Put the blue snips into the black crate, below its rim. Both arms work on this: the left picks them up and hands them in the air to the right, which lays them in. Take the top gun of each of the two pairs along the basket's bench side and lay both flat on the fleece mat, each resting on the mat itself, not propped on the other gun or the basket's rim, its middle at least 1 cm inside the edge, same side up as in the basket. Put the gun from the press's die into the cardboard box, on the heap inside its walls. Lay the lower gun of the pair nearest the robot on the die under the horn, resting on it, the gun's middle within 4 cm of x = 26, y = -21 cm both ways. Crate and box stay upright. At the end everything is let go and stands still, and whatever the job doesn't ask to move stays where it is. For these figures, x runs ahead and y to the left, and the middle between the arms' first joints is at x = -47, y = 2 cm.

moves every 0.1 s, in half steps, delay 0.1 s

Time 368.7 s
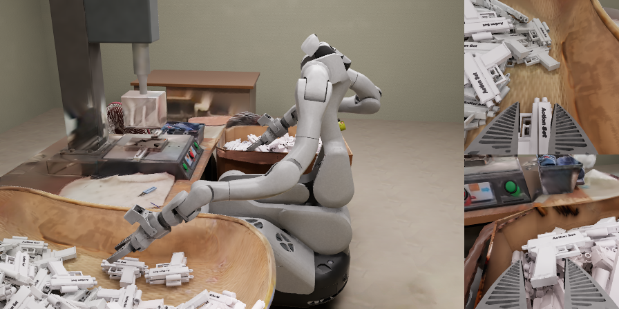C520 R518692791429566524532500595071e650619729 L397715589425563518516491598063e542635578

L490532503500494500520
L490534503498496500511
L494534501498498502506
L494532503
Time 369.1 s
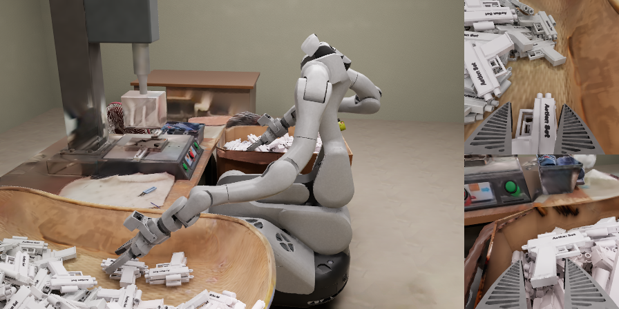C520 R518692791429566524532500595071e650619729 L396722589424563515512491599086e539636581

L496526503
L497516507
L497504505500502500465
L497500505500502500465
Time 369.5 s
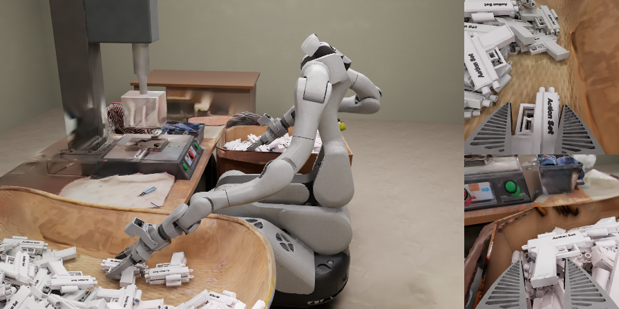C520 R518692791429566524532500595071e650619729 L396727589424563514511491599080e537636582

L499498504498502500479
L499498504498502500479
L498500502498502500479
hold
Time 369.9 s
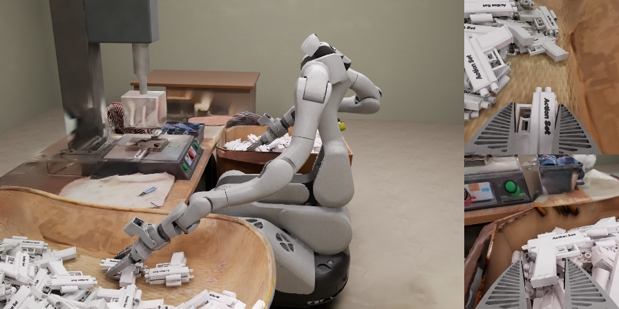C520 R518692791429566524532500595071e650619729 L395727589424563515511491599073e537635582

hold
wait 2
L500496500
L500492500
L502488498
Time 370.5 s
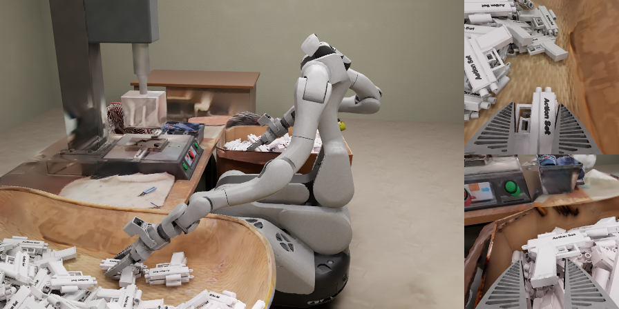C520 R518692791429566524532500595071e650619729 L395726589424563515512492599073e537635582

L505488495
L505490495
L503492493
L501496496
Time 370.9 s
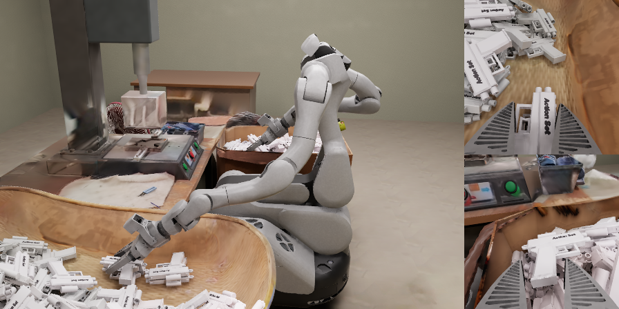C520 R518692791429566524532500595071e650619729 L395724589424563515513492599073e538636582

L501498496
hold
hold
hold
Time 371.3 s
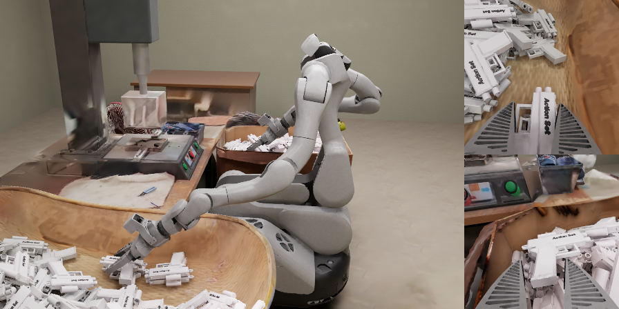C520 R518692791429566524532500595071e650619729 L395723589424563515513492599073e539636581

hold
hold
L502486498
L501472496
L498440498498502502490
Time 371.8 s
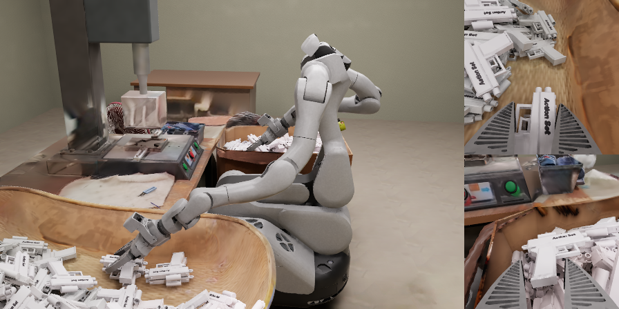C520 R518692791429566524532500595071e650619729 L395721589424563515512491599073e539636581

L494414501498504502490
L483388511494510503490
L475374522491516505490
L465366536491518507490
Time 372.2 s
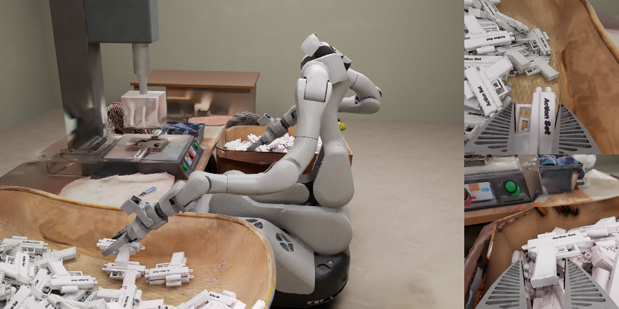C520 R518692791429566524532500595071e650619729 L393703590424562517517494598073e540634577

L464370544493516507490
L465396574495512505490
L467424602497508505490
L468444624
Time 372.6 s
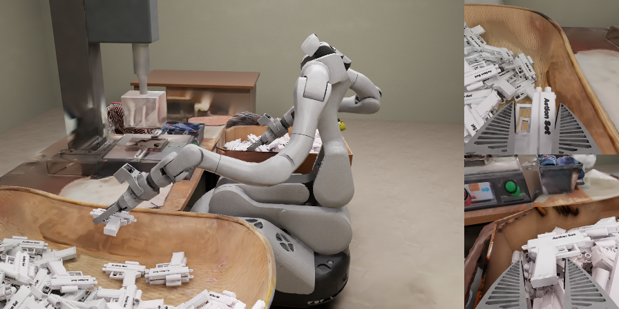C520 R518692791429566524532500595071e650619729 L387681602423560522527499596073e534629576

L470456634
L467466643
L463470641
L453484641501498496490
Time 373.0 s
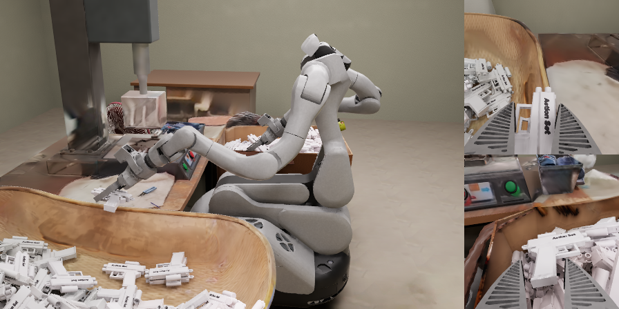C520 R518692791429566524532500595071e650619729 L381674629423560522528500596073e523631589

L444498638501498492490
L438504639501500492490
L436506635499498492490
L443516616
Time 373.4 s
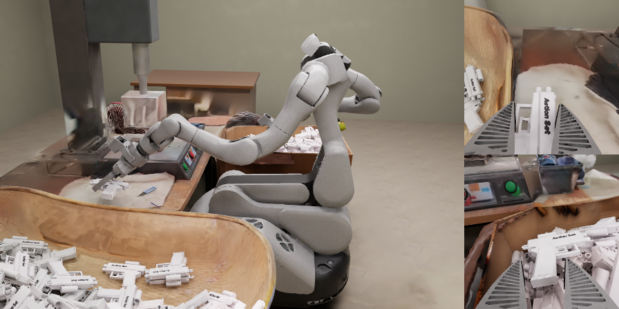C520 R518692791429566524532500595071e650619729 L372677655427565521526498596073e509625608

L453526600500500498490
L469542561
L480540539
L488528516
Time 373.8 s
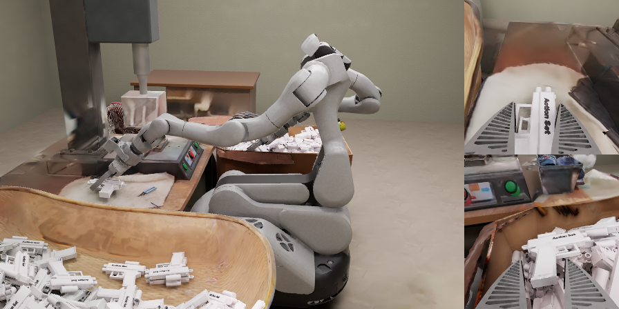C520 R518692791429566524532500595071e650619729 L365686672429567521525497597073e499614620

L493512505
L492500499498502502518
L496498501498502502518
L496496501498500502515
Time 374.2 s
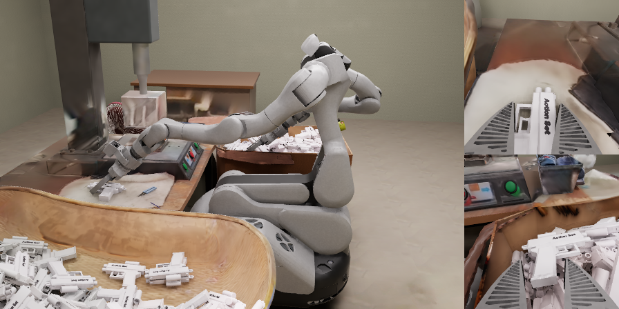C520 R518692791429566524532500595071e650619729 L364689673429567521526497597081e498611622

L496498499
hold
L498498498
hold
